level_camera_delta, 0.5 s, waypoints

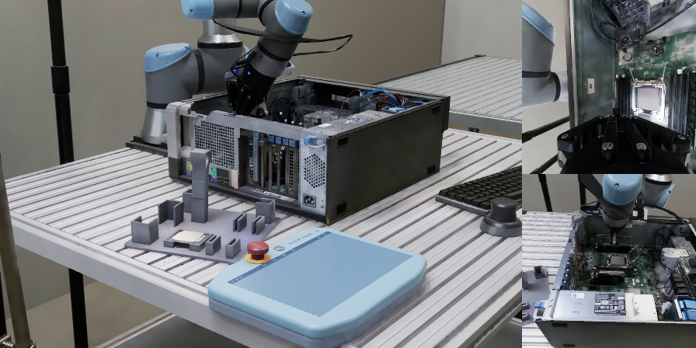R -56 388 1611, -38 86 34, 64 51 -57, 3. Camera 496, 0 30 95, 100 0 0

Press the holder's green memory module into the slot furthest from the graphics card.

R495543504500500500498
